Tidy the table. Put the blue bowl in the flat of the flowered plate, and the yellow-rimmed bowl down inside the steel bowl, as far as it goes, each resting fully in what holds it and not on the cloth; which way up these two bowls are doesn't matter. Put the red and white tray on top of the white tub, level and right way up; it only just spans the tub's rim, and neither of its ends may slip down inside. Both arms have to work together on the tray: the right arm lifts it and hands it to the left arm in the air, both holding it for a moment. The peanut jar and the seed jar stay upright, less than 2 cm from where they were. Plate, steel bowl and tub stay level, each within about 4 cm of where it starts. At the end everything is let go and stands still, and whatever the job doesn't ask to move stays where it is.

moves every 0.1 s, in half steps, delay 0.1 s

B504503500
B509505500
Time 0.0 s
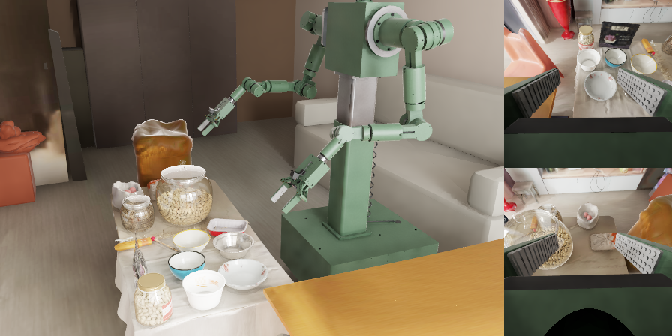C520 R438657806431569478469500595086e566606856 L523667606431568473464501593087e656609652 E500556

B513508500
B516510500
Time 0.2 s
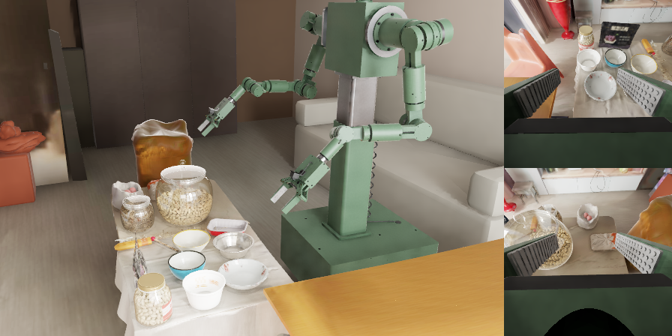C520 R437657805431569478469500595086e565606855 L523667605431568473464501593087e655609651 E500556

B516511500
B516511500
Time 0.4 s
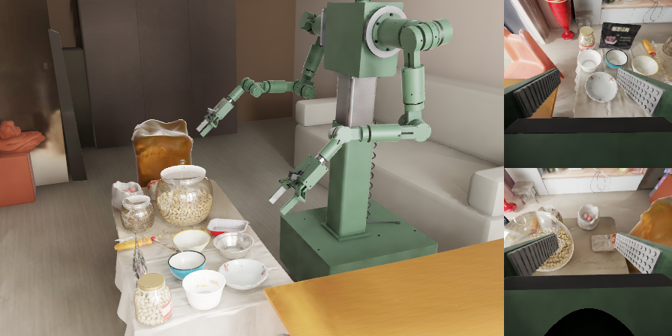C520 R435657803431569478469500595086e564606853 L521667603431568473464501593087e653609650 E500556

B516511500
B516510500
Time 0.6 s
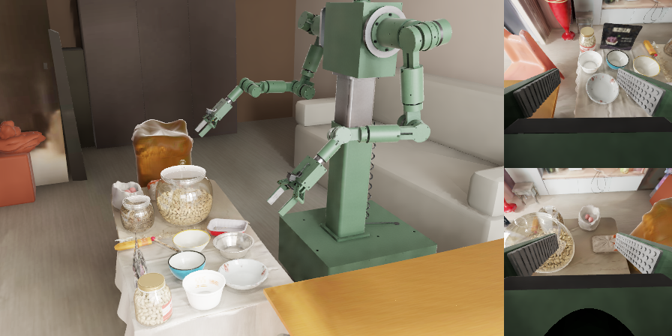C520 R434657801431569478469500595086e562606851 L520667601431568473464501593087e652609648 E500556

B517510500
B517510500
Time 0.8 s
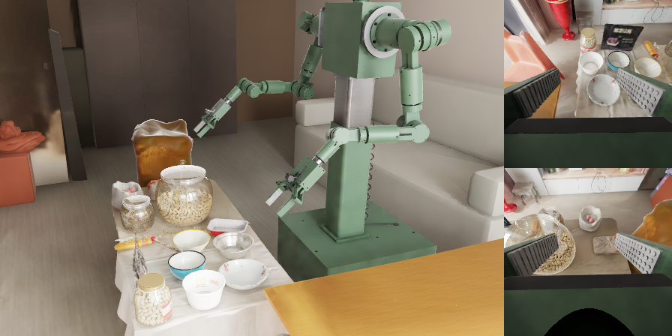C520 R432657800431569478469500595086e561606849 L518667599431568473464501593087e650609646 E500556

B517511500
B517511500
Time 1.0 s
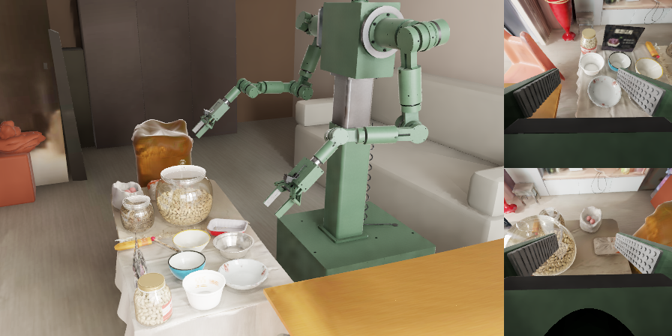C520 R430657798431569478469500595086e559606847 L516667598431568473464501593087e649609644 E500556

B516511500
B516511500
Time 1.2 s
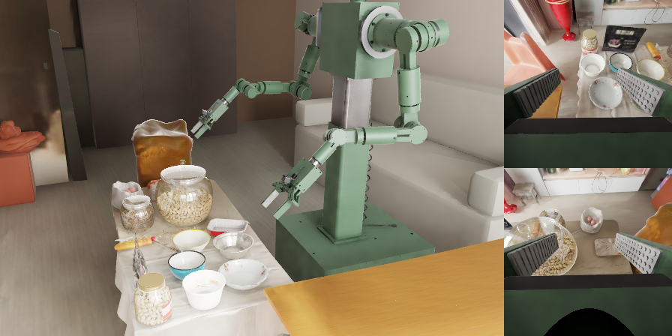C520 R429657796431569478469500595086e558606845 L515667595431568473464501593087e647609642 E500556

B516510500
B516510500
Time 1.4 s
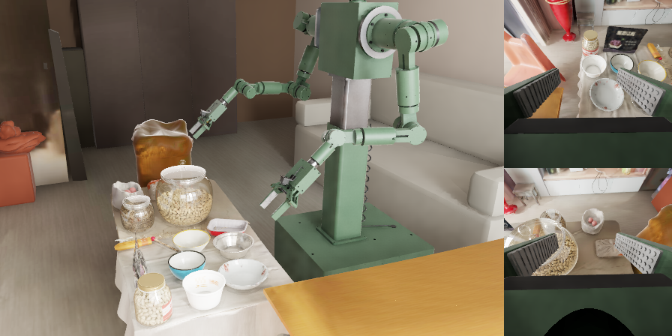C520 R427657794431569478469500595086e556606843 L513667594431568473464501593087e645609640 E500556

B517510500
B517511500
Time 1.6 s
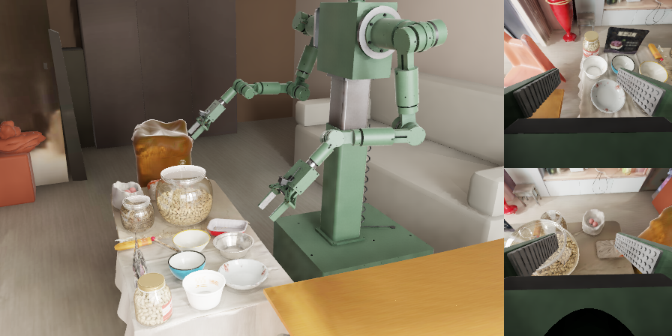C520 R426657792431569478469500595086e555606841 L512667592431568473464501593087e644609638 E500556

B517511500
B517511500
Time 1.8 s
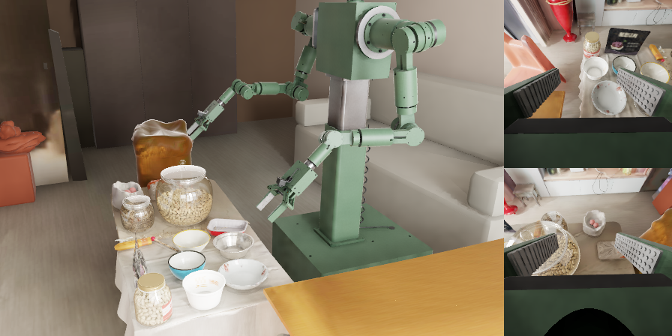C520 R424657790431569478469500595086e553606839 L510667590431568473464501593087e642609636 E500556

B516511500
B516510500
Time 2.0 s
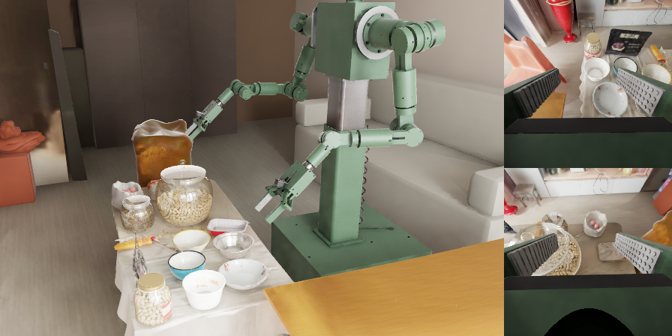C520 R423657788431569478469500595086e552606837 L509667588431568473464501593087e641609634 E500556

B516510500
B516510500
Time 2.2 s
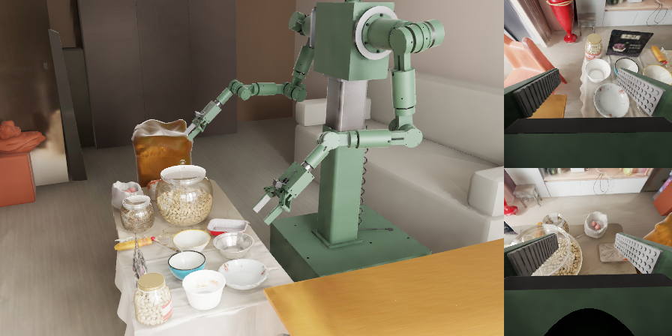C520 R421657786431569478469500595086e550606835 L507667586431568473464501593087e639609632 E500556

B517511500
B517511500
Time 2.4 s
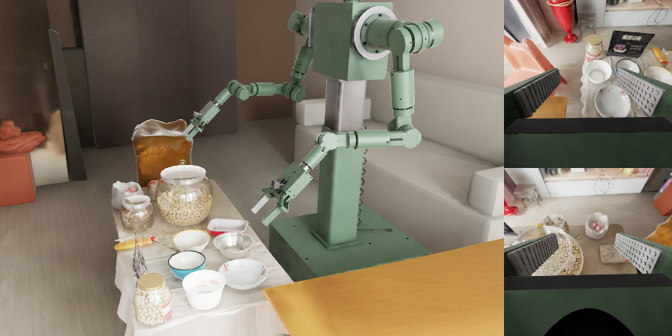C520 R420657784431569478469500595086e548606833 L506667584431568473464501593087e638609630 E500556

B517511500
B517511500
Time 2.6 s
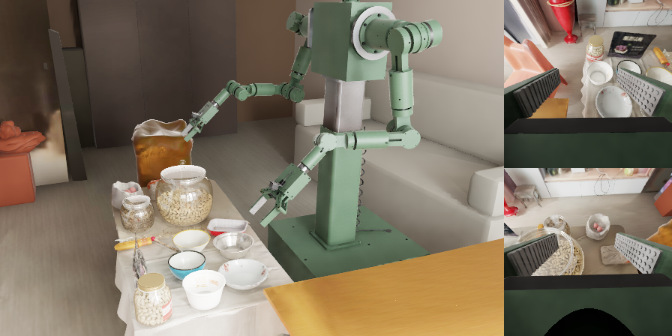C520 R418657782431569478469500595086e547606831 L504667582431568473464501593087e636609628 E500556

B516510500
B516510500
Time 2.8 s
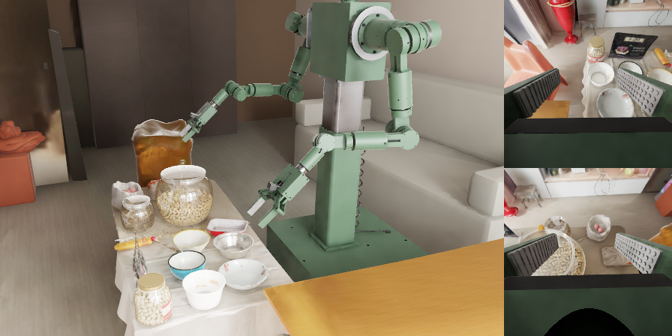C520 R416657780431569478469500595086e545606829 L502667580431568473464501593087e635609626 E500556

B516510500
B516511500
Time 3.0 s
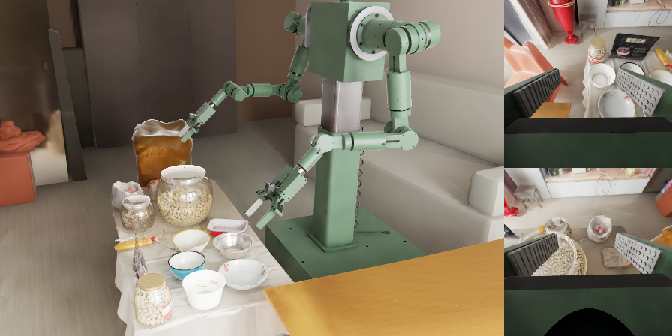C520 R415657778431569478469500595086e544606828 L501667578431568473464501593087e633609624 E500556

B517511500
B517511500
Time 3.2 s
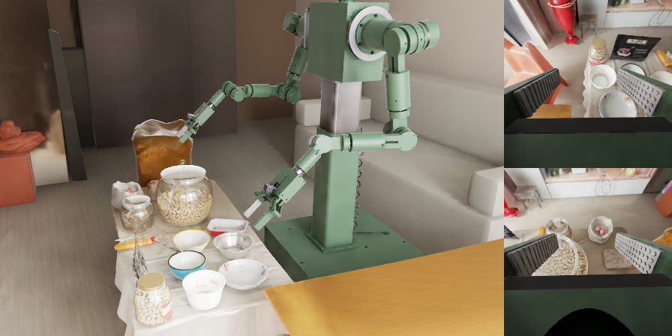C520 R413657776431569478469500595086e542606826 L499667576431568473464501593087e632609622 E500556

B517511500
B517511500
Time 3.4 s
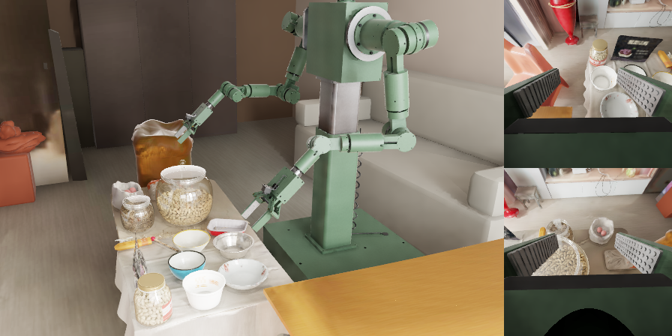C520 R412657774431569478469500595086e541606824 L498667574431568473464501593087e630609620 E500556

B516510500
B516510500
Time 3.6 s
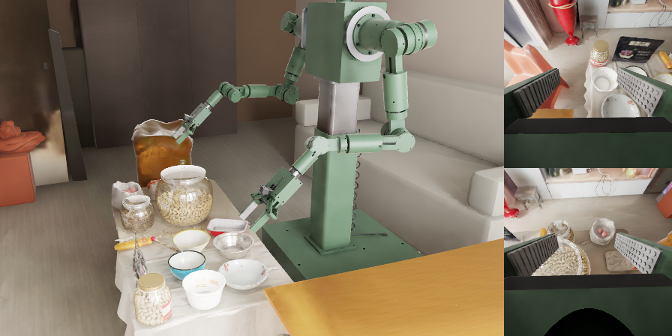C520 R410657772431569478469500595086e539606822 L496667572431568473464501593087e628609618 E500556

B516510500
B516511500
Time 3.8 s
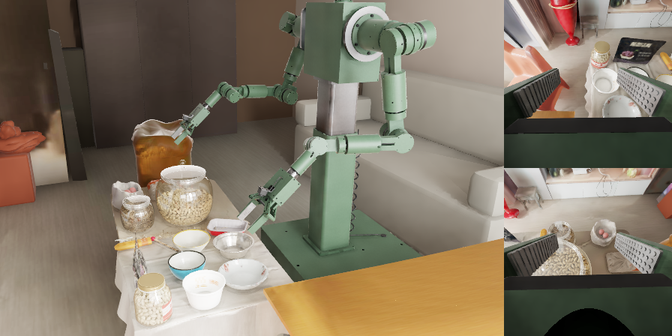C520 R409657770431569478469500595086e538606820 L495667570431568473464501593087e627609616 E500556

B517511500
B517511500
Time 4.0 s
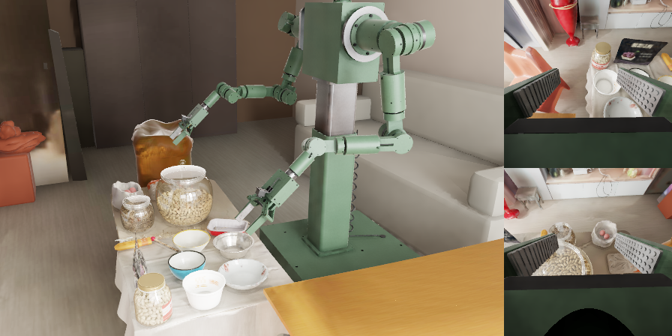C520 R407657768431569478469500595086e536606818 L493667568431568473464501593087e625609614 E500556

B517511500
B517510500
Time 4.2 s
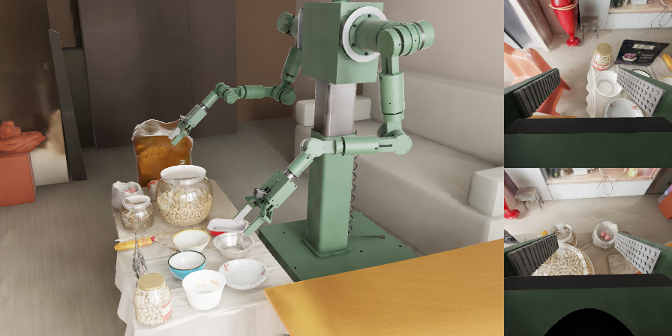C520 R406657766431569478469500595086e534606816 L492667566431568473464501593087e624609612 E500556

B516510500
B516510500
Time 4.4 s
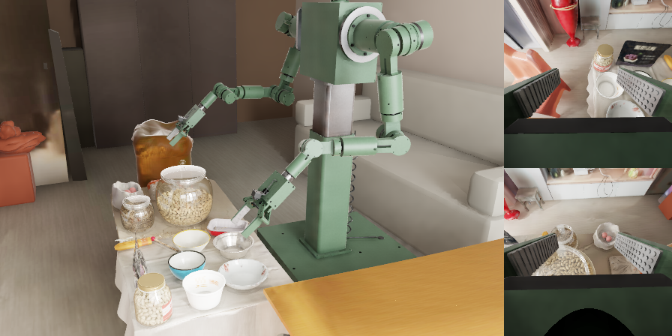C520 R404657764431569478469500595086e533606814 L490667564431568473464501593087e622609610 E500556

B516511500
B516511500
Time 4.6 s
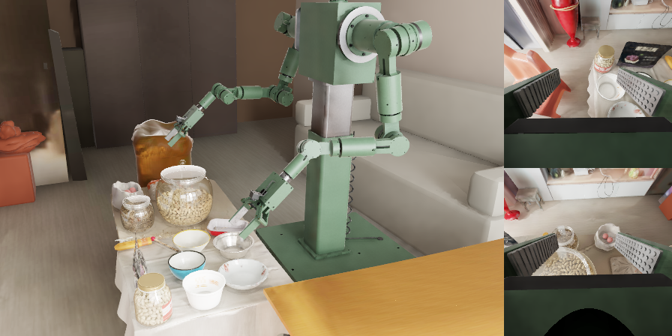C520 R402657762431569478469500595086e531606812 L488667562431568473464501593087e621609608 E500556

B517511500
B517511500
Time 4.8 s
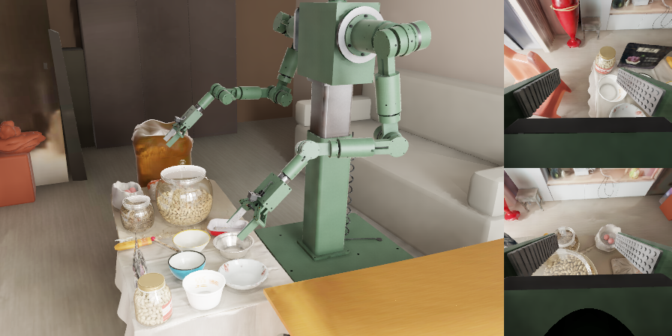C520 R401657760431569478469500595086e530606810 L487667560431568473464501593087e619609606 E500556

B517510500
B517510500
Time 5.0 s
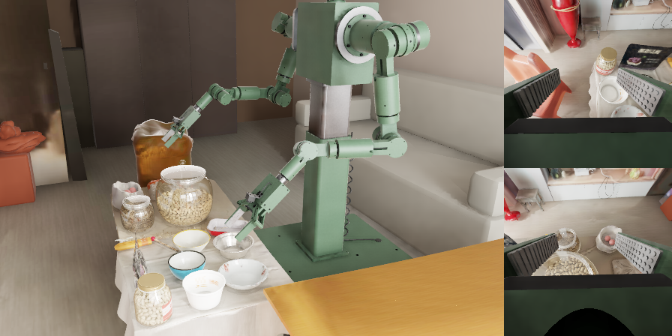C520 R399657758431569478469500595086e528606808 L485667558431568473464501593087e617609604 E500556

B516510500
B516511500
